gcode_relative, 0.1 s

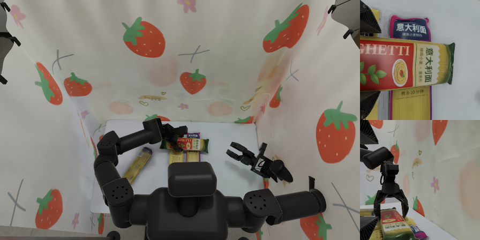R 385 -223 190, 50 86 0, 0 0 -100, 108. L 453 24 36, 0 -50 -87, -100 0 0, 91. Camera -83 27 1333, 48 1 -88, 4 -100 1

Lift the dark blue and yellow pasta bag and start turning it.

T1 G91 G1 X0.0 Y0.0 Z0.0 A0.0 B0.0 C0.0 S107.7
T2 G91 G1 X0.1 Y0.0 Z9.9 A0.0 B-0.1 C0.2 S91.2
